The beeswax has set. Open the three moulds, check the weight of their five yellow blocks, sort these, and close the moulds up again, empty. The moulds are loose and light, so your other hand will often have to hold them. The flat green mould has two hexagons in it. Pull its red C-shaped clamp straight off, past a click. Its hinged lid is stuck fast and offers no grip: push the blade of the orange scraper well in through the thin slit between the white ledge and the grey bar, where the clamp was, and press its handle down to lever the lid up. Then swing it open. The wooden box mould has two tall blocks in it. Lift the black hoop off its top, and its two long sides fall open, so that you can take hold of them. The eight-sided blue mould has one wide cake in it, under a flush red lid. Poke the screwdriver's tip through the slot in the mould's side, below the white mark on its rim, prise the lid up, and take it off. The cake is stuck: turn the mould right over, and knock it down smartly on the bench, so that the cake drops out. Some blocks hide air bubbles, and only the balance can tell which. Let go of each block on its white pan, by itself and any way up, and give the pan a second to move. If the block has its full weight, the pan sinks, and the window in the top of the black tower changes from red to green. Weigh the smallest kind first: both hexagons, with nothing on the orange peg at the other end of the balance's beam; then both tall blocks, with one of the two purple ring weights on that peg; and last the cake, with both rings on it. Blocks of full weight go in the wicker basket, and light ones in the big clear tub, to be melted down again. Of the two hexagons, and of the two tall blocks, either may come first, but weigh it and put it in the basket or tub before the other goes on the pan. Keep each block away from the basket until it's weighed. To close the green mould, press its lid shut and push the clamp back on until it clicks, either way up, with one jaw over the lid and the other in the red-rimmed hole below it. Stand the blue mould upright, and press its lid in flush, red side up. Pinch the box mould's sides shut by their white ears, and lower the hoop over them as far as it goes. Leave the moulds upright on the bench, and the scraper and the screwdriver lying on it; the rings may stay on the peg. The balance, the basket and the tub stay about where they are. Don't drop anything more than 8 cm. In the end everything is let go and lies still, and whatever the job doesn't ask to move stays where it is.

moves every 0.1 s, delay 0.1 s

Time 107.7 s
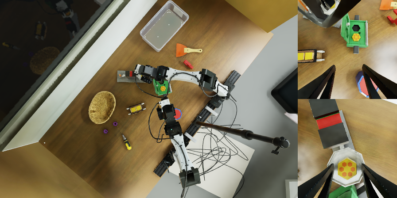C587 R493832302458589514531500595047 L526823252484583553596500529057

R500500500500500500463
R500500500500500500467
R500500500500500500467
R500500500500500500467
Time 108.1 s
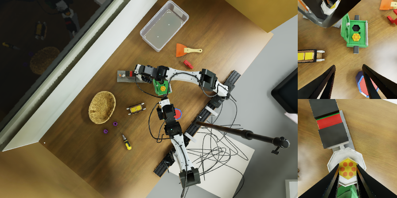C587 R493832302458589514531500595033 L526823252484583553596500529057

R499485498500500503490
R498470496501500506490
R498464496501500507490
R497457497502500509490
R506439510502502508490
R515426523502504507490
R510432522502504508490
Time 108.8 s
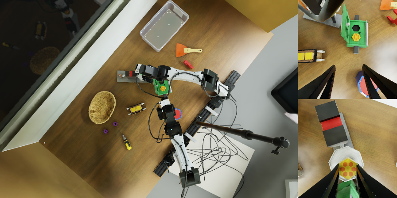C587 R495827303458590514532500595033 L526823252484583553596500529057

R510443527503504510490
R518460524502503507490
R528472525501503504490
R523478520501503503490
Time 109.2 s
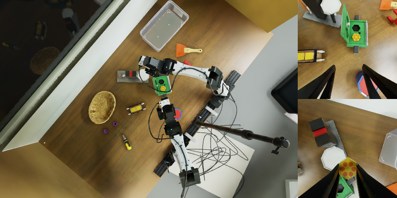C587 R499818311456588517537500593033 L526823252484583553596500529057

R522478521502502504490
R523477522502502504490
R529477526502503504490
R523475522502502505490
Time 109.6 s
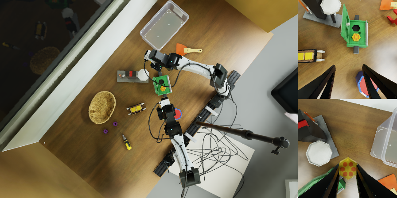C587 R508819319459590518541500591033 L526823252484583553596500529057

R516477525503502505490
R511480529503502505490
R512484535503502504490
R509485529502502504490
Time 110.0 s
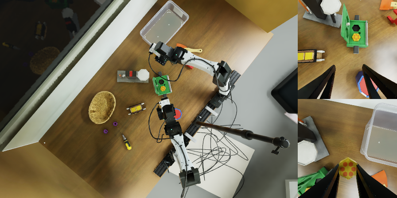C587 R514818329460589521545500589033 L526823252484583553596500529057

R503485531503501504490
R496485534503501505490
R493486541504502505490
R495488534503502504490
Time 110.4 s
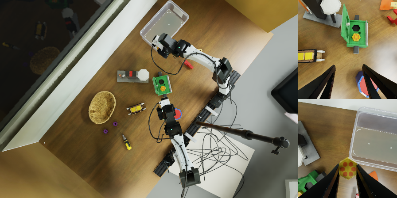C587 R518817343459588524549499587033 L526823252484583553596500529057

R494489533503501504490
R491487536503501505490
R492488541503502504490
R495490532502502503490
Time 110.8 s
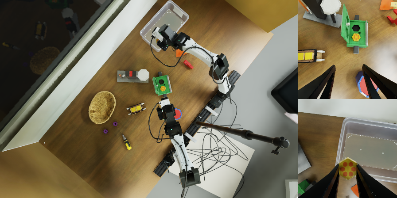C587 R517817353458587527552499585033 L526823252484583553596500529057

R494493532503502503490
R492494534503501504490
R491496540503502504490
R495497530502502503490
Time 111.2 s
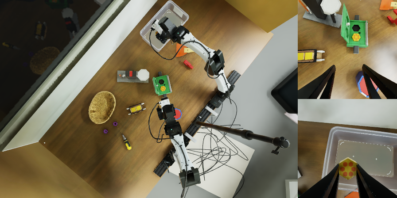C587 R515818367457585531555498583033 L526823252484583553596500529057

R497509519501501501490
R496518509499499500490
R494527509499499500490
R495523508
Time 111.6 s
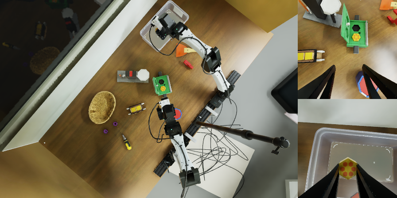C587 R515825374458586531557498582033 L526823252484583553596500529057

R498526505498500499490
R499531501497500498490
R499539500497500497490
R500537498497500497490
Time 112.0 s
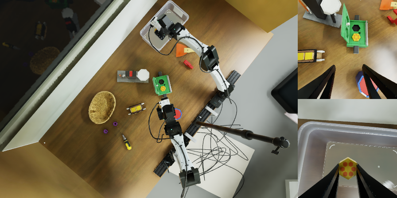C587 R514834376459586530557499582033 L526823252484583553596500529057

R498532496497499497490
R495523495498499498490
R493518495
R492515495499498499490
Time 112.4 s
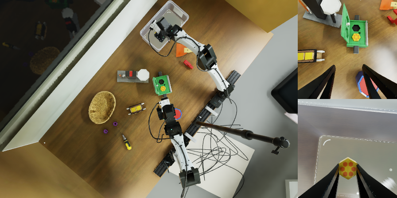C587 R515844375462589527557500582033 L526823252484583553596500529057

R493513494
R492511494
R490506494
R489503494501498501490
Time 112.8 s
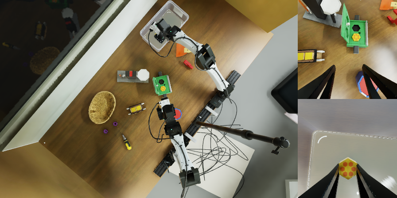C587 R515850375464590525557500582033 L526823252484583553596500529057

R489504493
R490508492499498499490
R492509492
R493505494
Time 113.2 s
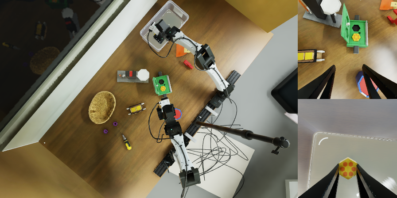C587 R513852375463589526557500582033 L526823252484583553596500529057

R493504493
R493504493
R493504493
R493504494
R494504494
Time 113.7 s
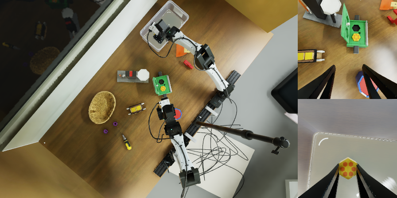C587 R513852375463589526556500583033 L526823252484583553596500529057

R496503495
R499503496
R500503497
R501503498
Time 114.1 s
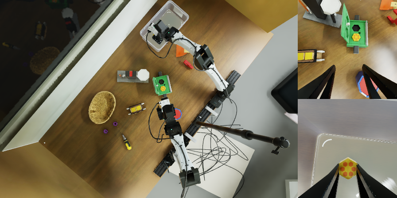C587 R511852374463589525555500583033 L526823252484583553596500529057

R501503498
R501503498
R501503499
R501503499
R501503499
R500503499
R501503499
R501503499
R501503499
R501503499500499500515 L488498495500496500500
R501503499500500500515 L475497490500491500500
R500488501501500502513 L470498488500489500500
R499473504503500504500 L473498490501490500500
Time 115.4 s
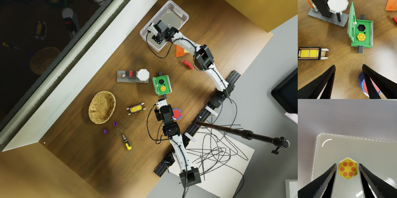C587 R511852374463589525555499583046 L520823250480584551593500536057

R498458507505500506500 L476499491501491501500
R498457507505500506500 L483499494501494501500
R498442507506500507500 L491499497501497500500
R498427507507500508500 L497499499
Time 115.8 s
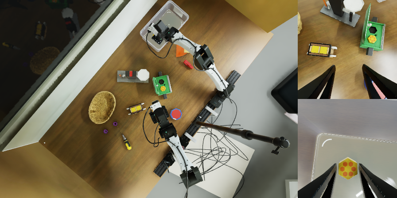C587 R512852374463590525555500583047 L513823247475584549590500545057

R496428509508500509500
R491428513510500511500
R490417515511500513500
R491422514511500512500
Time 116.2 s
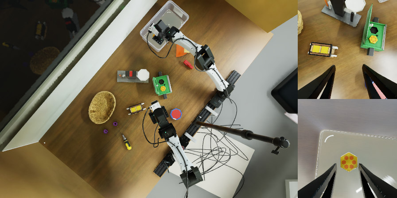C587 R513849372465591523555500583047 L513823247475584549589500545057

R490424515511501512500
R490428515511501512500
R491428515510501512500
R492430515510500511500
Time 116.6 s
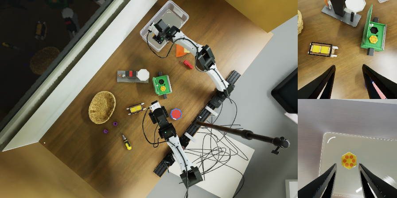C587 R513847372464590524555500583047 L513823247475584549589500545057

R492430515510501511500
R492416515511501513500
R493419514511501512500
R491420515512501513500
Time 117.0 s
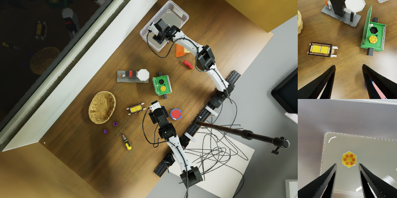C587 R513845372465591523555500583047 L513823247475584549589500545057

R491426515511501513500
R493417514511500513500
R493420514511500512500
R493422514511501513500
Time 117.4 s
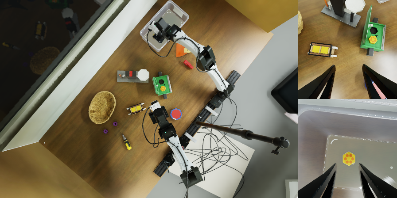C587 R513840372464590524555500583047 L513822247475583549589500545057

R494429513511501512500
R496419512511501512500
R496421512511501512500
R495423513511501512500
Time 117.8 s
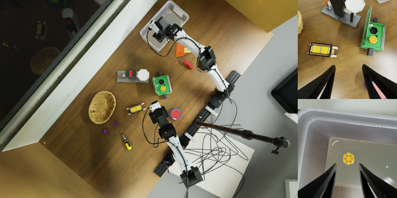C587 R513837372463589525555500583047 L513822247475583549589500545057

R495429512511501512500
R496429511510501512500
R494422499511498513500
R494422499511498513500
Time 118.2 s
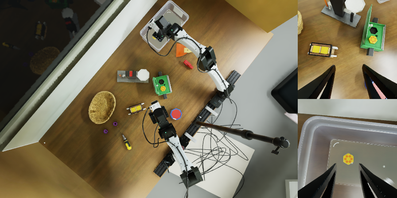C587 R512834372462589526555499583047 L513822247475583549589500545057

R494426500511498513500
R493427493511496513500
R495430483510494513500
R495433483510494512500
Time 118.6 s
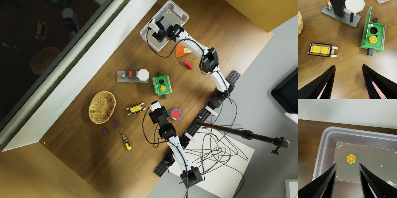C587 R511827369457586528553499585047 L513822247475583549589500545057

R498434477509492512500
R503441472509490511500
R507447466508489510500
R504449474508491510500
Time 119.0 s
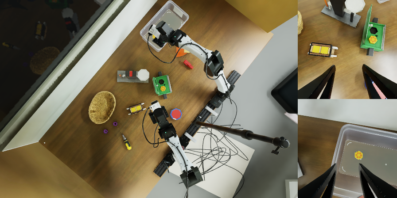C587 R511823358453584525546499589047 L513822247475583549589500545057

R503450473507490510500
R503452471507489510500
R505453465507488510500
R502451474508490511500
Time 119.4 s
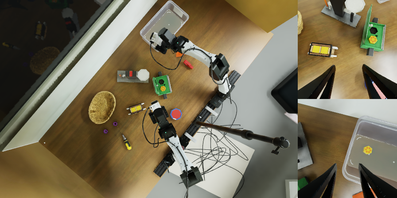C587 R513822348451585520538500593047 L513822247475583549589500545057

R502451473507490511496
R503454471507490510500
R505456465507489510500
R501456474507491511500
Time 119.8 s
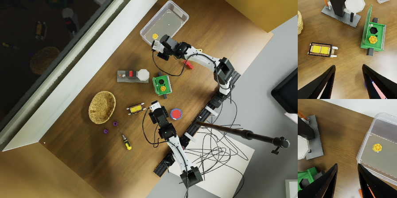C587 R516821336448584515528501596043 L513822247475583549589500545057

R502456475506491511500
R504458472506490511500
R505460464506488510500
R501458473506490511500
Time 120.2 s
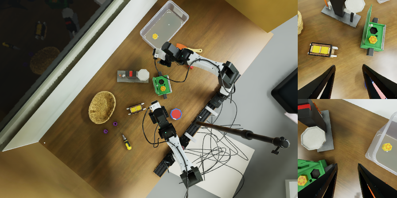C587 R519821323447584508517501599043 L513822247475583549589500545057

R500458474506491512500
R503461472505491511500
R505463464505489511500
R502462473505491511500
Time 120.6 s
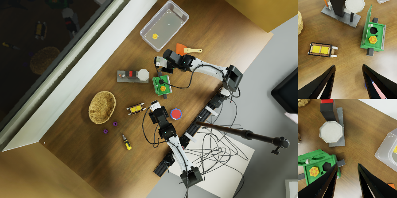C587 R520820313446584504508501600043 L513822247475583549589500545057

R502463473504491511500
R502464471504491511500
R504465464504489511500
R501464474504491512500
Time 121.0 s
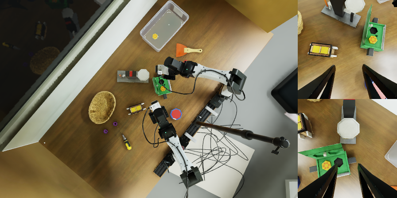C587 R523819301446584498497501600043 L513822247475583549589500545057

R501466474503491512500
R502470471503491511500
R504472462502489511500
R501469474502492511500
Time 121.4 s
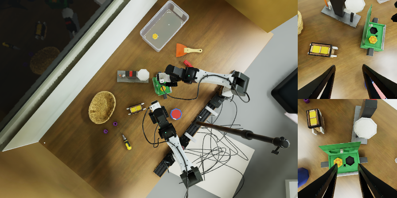C587 R526820287446584491485501599043 L513822247475583549589500545057

R499482485502495510500
R497496491502496509500
R499509489501496507500
R499504492501497506500
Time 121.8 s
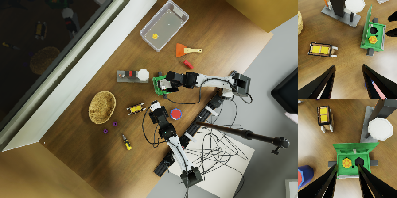C587 R527823280445582487478500598043 L513822247475583549589500545057

R498506499501499506500
R495505505501500507500
R495505507501501506500
R496502508501501506500
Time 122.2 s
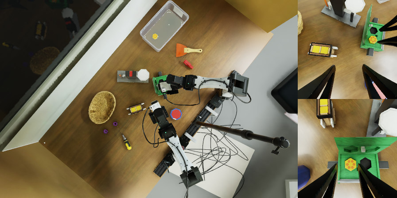C587 R528832278445583486476500597043 L513822247475583549589500545057

R495497509502501507500
R494493509502502507500
R494491509502501507500
R493490510502502507500
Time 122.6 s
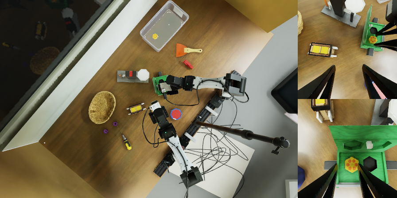C587 R528837277446583486476501597043 L513822247475583549589500545057

R493488510502502507500
R493488510502502507500
R493489511502502507500
R493488511502502507500
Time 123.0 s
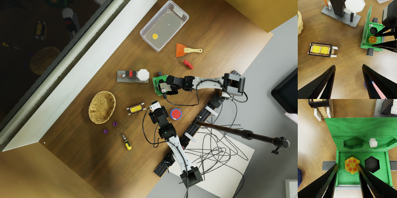C587 R528840277446583486476501597043 L513822247475583549589500545057

R493486511502502507500
R492483511502502507500
R492482511502502507500
R492482511502502507500
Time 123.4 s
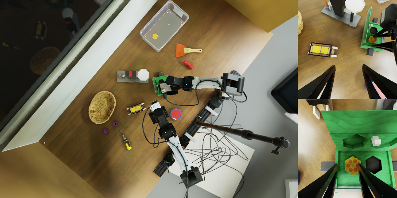C587 R529841277446583486476501597043 L513822247475583549589500545057

R492482511502502507500
R494483510502501506500
R495484507502501505500
R495485503501500505500
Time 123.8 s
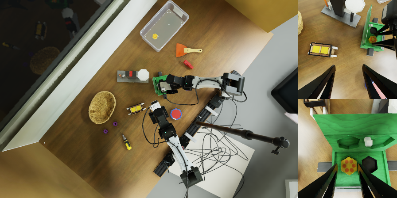C587 R528840280444582488478500598043 L513822247475583549589500545057

R496488502501500504500
R497494501
R499497501
hold
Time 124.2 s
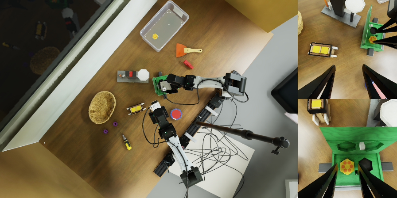C587 R527837280441580488478498598043 L513822247475583549589500545057

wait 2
R499504500500498500500
R500507500500497499500
R501510499500496499500
R501511497499497498500
R503515496498497497500
